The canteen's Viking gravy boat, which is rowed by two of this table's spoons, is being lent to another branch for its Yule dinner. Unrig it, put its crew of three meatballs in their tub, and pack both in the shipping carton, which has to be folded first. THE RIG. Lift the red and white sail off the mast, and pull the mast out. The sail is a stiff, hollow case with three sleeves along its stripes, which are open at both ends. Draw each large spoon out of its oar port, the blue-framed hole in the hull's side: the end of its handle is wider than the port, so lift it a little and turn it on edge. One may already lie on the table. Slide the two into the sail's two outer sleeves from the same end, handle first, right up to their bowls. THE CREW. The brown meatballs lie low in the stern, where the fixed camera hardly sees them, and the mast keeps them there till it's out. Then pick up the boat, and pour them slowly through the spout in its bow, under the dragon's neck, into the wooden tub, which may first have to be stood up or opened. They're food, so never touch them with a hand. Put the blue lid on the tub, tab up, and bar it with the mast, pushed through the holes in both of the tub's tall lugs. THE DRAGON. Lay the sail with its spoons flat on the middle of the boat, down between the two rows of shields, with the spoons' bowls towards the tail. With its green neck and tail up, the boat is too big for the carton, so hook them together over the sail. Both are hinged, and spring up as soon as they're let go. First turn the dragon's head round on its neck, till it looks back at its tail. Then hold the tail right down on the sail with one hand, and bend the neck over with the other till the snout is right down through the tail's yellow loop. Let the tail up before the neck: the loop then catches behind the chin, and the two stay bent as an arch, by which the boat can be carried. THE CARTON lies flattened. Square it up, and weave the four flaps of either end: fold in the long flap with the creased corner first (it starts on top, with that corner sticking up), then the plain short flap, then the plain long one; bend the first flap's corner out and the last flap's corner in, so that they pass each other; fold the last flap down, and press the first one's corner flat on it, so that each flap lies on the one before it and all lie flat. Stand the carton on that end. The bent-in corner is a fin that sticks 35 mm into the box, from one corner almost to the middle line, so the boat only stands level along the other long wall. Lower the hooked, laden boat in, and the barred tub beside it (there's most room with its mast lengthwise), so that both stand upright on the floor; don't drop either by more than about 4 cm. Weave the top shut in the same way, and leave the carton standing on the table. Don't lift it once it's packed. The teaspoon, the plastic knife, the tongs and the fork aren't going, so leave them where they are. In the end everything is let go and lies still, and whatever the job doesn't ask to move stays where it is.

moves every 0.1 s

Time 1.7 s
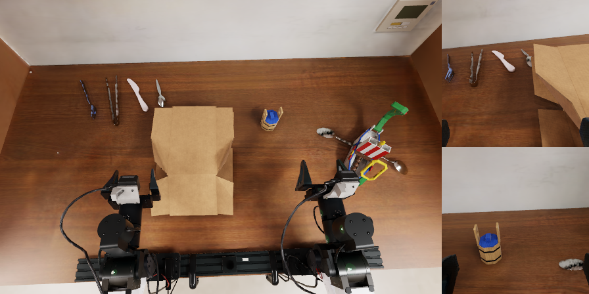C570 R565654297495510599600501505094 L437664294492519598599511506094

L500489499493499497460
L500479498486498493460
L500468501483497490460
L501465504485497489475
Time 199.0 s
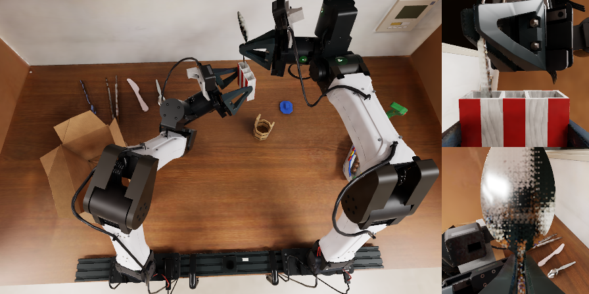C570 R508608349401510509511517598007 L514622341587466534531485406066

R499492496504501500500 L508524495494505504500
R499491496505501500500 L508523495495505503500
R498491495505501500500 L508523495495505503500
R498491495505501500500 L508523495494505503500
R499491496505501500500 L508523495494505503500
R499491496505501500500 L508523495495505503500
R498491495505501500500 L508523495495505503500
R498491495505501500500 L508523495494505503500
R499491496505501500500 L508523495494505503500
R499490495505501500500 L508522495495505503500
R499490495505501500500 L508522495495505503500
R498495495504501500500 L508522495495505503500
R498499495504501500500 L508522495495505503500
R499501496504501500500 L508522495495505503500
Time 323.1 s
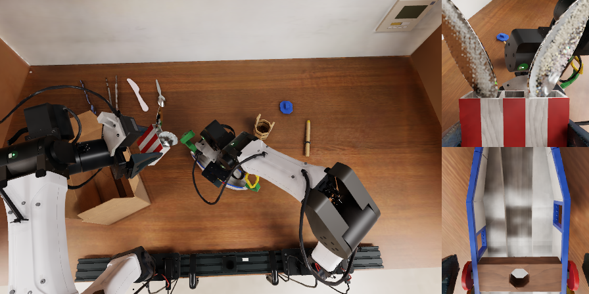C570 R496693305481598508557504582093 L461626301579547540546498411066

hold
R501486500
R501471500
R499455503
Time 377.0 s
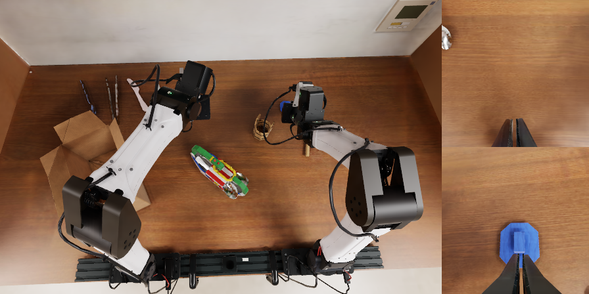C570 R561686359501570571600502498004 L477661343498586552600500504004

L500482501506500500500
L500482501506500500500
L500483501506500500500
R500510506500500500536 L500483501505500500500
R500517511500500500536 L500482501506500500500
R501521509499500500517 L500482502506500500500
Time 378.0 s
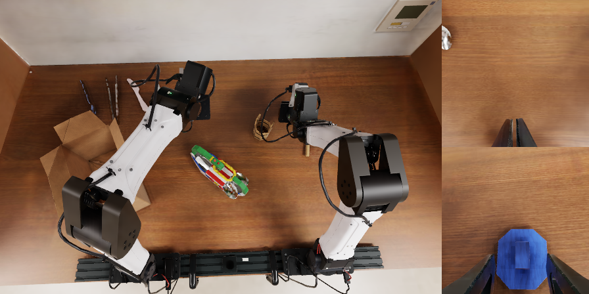C570 R561694364500570571600502498040 L477661343498585552600500504004

R502508504 L500482501505500500500
R502507504 L500482501505500500500
R502508504 L500482502506500500500
R502508504 L501482502506500500500
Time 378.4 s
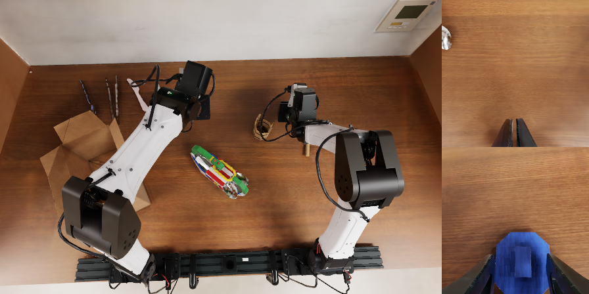C570 R561697365500570571600502498040 L477661343498585552600500504004

R502507503 L500482501506500500500
R502505502 L500482501506500500500
R503502501 L500483501505500500500
R502501500 L500483501505500500500
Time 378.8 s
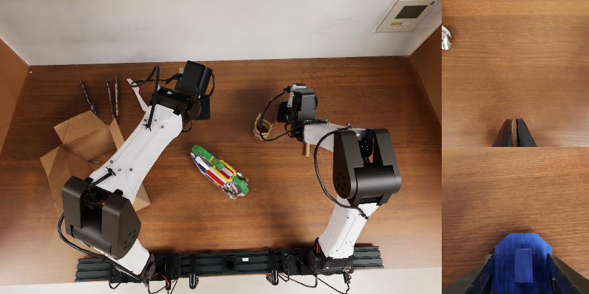C570 R561698366500570571600502498040 L477661343498585552600500504004

R502500500 L500482502506500500500
L500482502506500500500
R502500500 L500483502505500500500
R502500500 L500482501505500500500
R502501500 L501482502506500500500
L501482502506500500500
L500482502506500500500
L500482502506500500500
L500483501505500500500
L500483501505500500500
L500482502506500500500
L500482502506500500500
R500500500500500500494 L500483501506500500500
R500500500500500500494 L500483501505500500500
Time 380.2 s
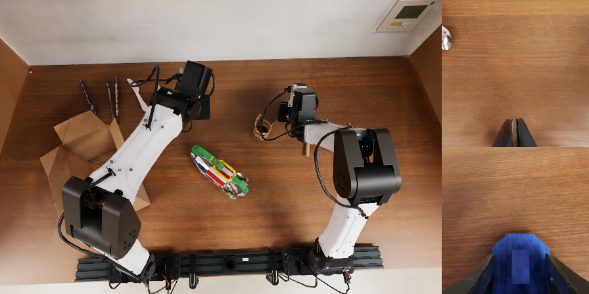C570 R562698366500570571600502498036 L477661343498585552600500503004

R500500500500500500488 L500483501505500500500
R500500500500500500488 L501482502506500500500
R500500500500500500488 L500482502506500500500
R500500500500500500488 L500482502505500500500
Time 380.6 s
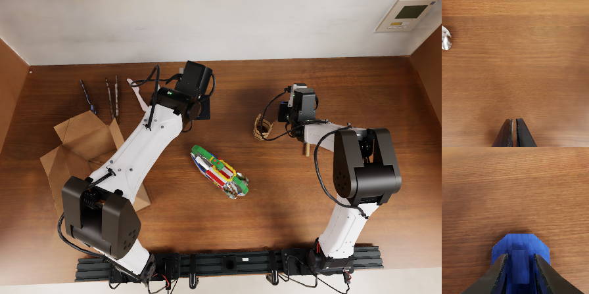C570 R562698366500570571600502498018 L477661343498585552600500503004

R500500500500500500489 L500483501505500500500
R500500500500500500492 L500482502506500500500
R500500500500500500493 L500482502506500500500
R500500500500500500495 L500482501505500500500
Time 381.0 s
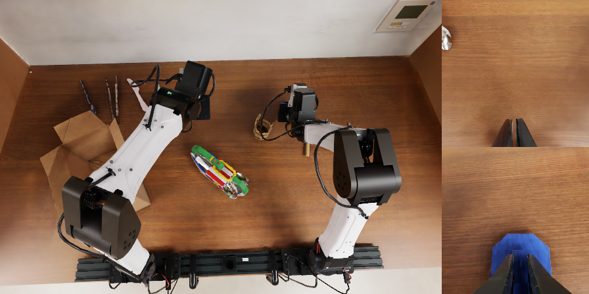C570 R562698366500570571600502498012 L477661343498585552600500503004

R500500500500500500495 L500482501505500500500
R500500500500500500504 L501482502506500500500
L501482502506500500500
L500482502505500500500
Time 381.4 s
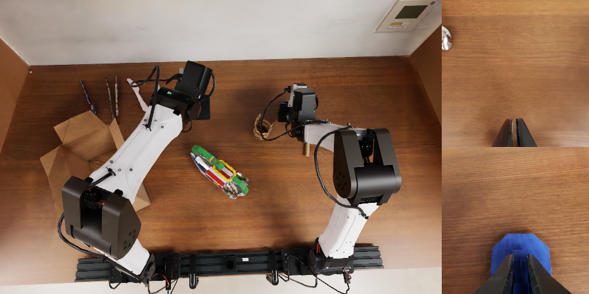C570 R562698366500570571600502498012 L477661343498585552600500503004

L500482502505500500500
L501482502506500500500
L501482502506500500500
L500482502505500500500
L500482502505500500500
L501482502506500500500
L501482502506500500500
L500482502505500500500
L500482502505500500500
L501482502506500500500
R500486499 L501482502506500500500
R500471499 L500482502506500500500
R495461484500504500500 L500482502505500500500
R490450472502509500500 L500482501505500500500
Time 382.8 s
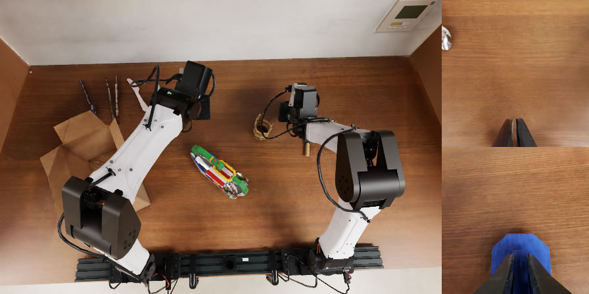C570 R562694363501573568600501497012 L477661343498585552600500503004

R487451464505512500500 L501482502506500500500
R484465457503514500500 L500482502506500500500
R488480453501515500500 L500482502505500500500
R492485452500516499500 L500482501505500500500
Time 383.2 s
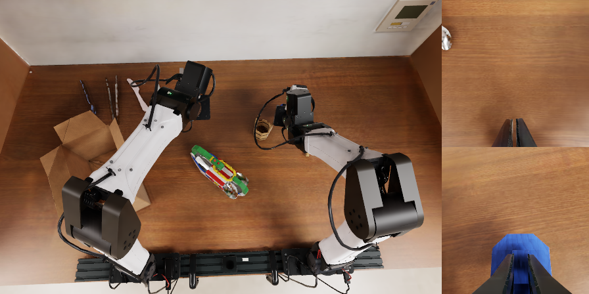C570 R555684352507571570599501488012 L477661343498585552600500503004

R493481453501517499500 L501482502506500500500
R493479455502517500500 L501482502506500500500
R494477456504518500500 L500482502505500500500
R495479455504518500500 L500482501505500500500
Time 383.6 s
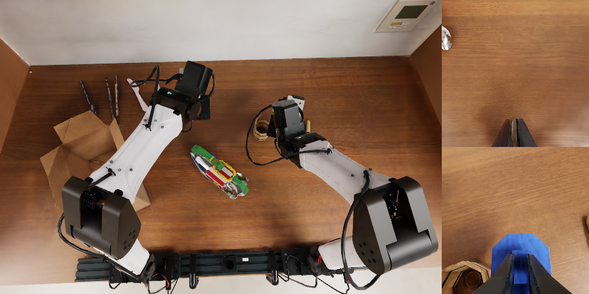C570 R550679339516573567597500476012 L477661343498585552600500503004

R496480455504518499500 L501482502506500500500
R496480455504518500500 L501482502506500500500
R497479455505519500500 L500482502505500500500
R497479456506519500500 L500483502505500500500
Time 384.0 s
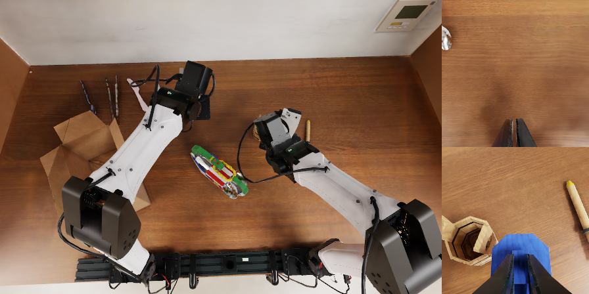C570 R546675324526575562594497465012 L477661343498585552600500503004

R490478462508519500500 L501482502506500500500
R483476467509519501500 L501482502506500500500
R480474477512518503500 L500482502505500500500
R476484497512515504500 L500482502505500500500
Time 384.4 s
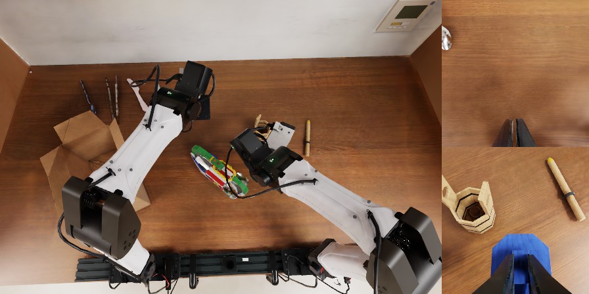C570 R539671313534574558588496454012 L477661343498585552600500503004

R473497511510512502500 L501482502506500500500
R471504516508509500500 L500482502506500500500
R475506517506506499500 L500482502505500500500
R481505517506504499500 L500482501505500500500
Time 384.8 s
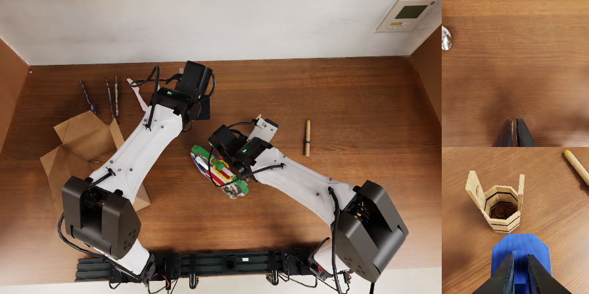C570 R529675318537573558585499447012 L477661343498585552600500503004

R487503516505503499500 L501482502506500500500
R489501513505502498500 L500482502506500500500
R493498509505502498500 L500482502505500500500
R499498508505501498500 L500482502505500500500
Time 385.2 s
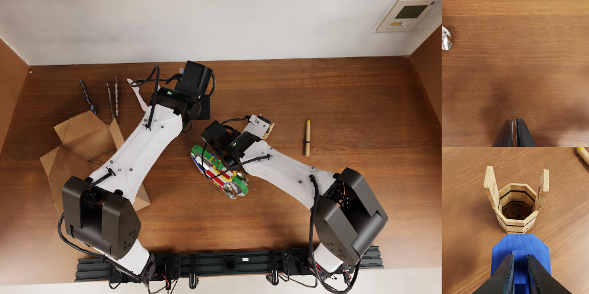C570 R525677322537573558584499446012 L477661343498585552600500503004

R503498508505501498500 L501482502506500500500
R506499507504501498500 L500482502506500500500
R508502505502501496500 L500482502506500500500
R511503505501501495500 L500483501505500500500
